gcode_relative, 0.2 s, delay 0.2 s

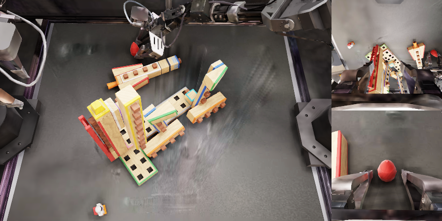R 290 103 15, -4 72 -70, 100 5 -1, 48. L -12 284 286, 1 -31 -95, 100 2 1, 53. Camera -254 2 729, 41 0 -91, 1 -100 0

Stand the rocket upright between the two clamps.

T1 G91 G1 X-4.7 Y-13.7 Z42.0 A-0.2 B0.0 C1.4 S48.4
T2 G91 G1 X0.0 Y0.0 Z0.0 A0.0 B0.0 C0.0 S53.8
